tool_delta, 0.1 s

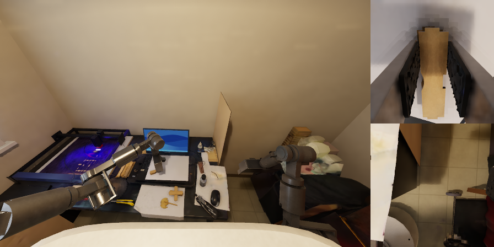R 367 647 410, 0 94 35, 100 0 -1, 94. L -188 766 512, 0 100 1, 35 0 -94, 20. Base. Camera 828, 0 58 81, 100 0 0

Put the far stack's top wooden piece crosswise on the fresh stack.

L504510481501500493496 B500500500
